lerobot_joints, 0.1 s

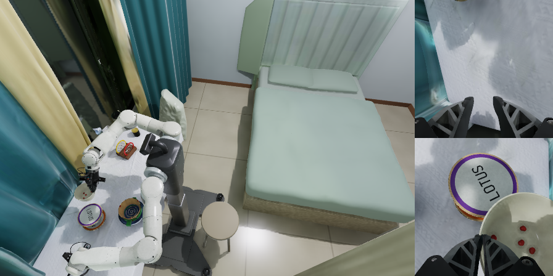R joints 14 -82 -21 -76 63 29 38, 447 162 214, 5 50 -86, 97 19 17, 3. L joints -16 19 17 -95 10 -24 -53, 363 553 193, 53 -6 -85, -83 18 -53, 23. Camera -374 658 1519, 10 -62 -78, -99 -16 0
{"right_j1.pos": 14.3, "right_j2.pos": -82.5, "right_j3.pos": -21.5, "right_j4.pos": -75.5, "right_j5.pos": 63.4, "right_j6.pos": 29.4, "right_j7.pos": 38.1, "right_grip.pos": 3, "left_j1.pos": -15.9, "left_j2.pos": 19.1, "left_j3.pos": 17.2, "left_j4.pos": -94.6, "left_j5.pos": 10.2, "left_j6.pos": -24.3, "left_j7.pos": -52.8, "left_grip.pos": 28}

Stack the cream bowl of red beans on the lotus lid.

{"right_j1.pos": 13.4, "right_j2.pos": -93.0, "right_j3.pos": -17.6, "right_j4.pos": -66.8, "right_j5.pos": 62.3, "right_j6.pos": 29.8, "right_j7.pos": 43.2, "right_grip.pos": 0, "left_j1.pos": -15.9, "left_j2.pos": 19.1, "left_j3.pos": 17.2, "left_j4.pos": -94.6, "left_j5.pos": 10.2, "left_j6.pos": -24.3, "left_j7.pos": -52.8, "left_grip.pos": 29}
